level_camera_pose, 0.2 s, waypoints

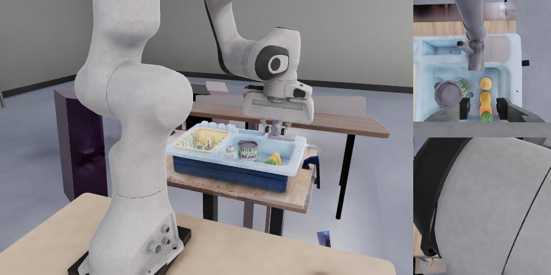R 200 327 875, -2 100 2, 92 3 -39, 37. Camera 467, 0 37 93, 100 1 0
R550582469498600502592503461037

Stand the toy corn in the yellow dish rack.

R552582469500600500592500461038
